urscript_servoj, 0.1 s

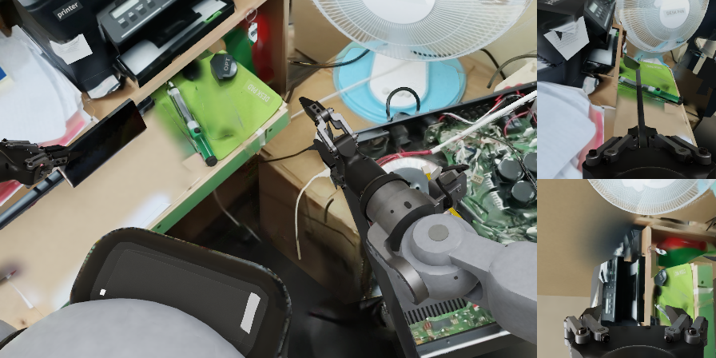R joints -161 -39 99 120 161 23 -5, 495 40 230, 64 70 -32, -11 -33 -94, 89. L joints 48 10 35 -101 -89 -16 23, 405 401 98, 68 -48 -56, -43 -87 24, 9. Camera -9 -58 1042, 44 14 -89, 30 -95 0
servoj([-2.8054, -0.6785, 1.7206, 2.0874, 2.8034, 0.4047, -0.0952]) # right
rq_move(4) # right
servoj([0.8452, 0.1723, 0.6158, -1.7547, -1.5526, -0.2879, 0.4097]) # left
rq_move(230) # left

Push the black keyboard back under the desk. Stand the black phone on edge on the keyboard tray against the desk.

rq_move(3) # right
servoj([0.8477, 0.1482, 0.6155, -1.7152, -1.5467, -0.2879, 0.4302]) # left
rq_move(255) # left
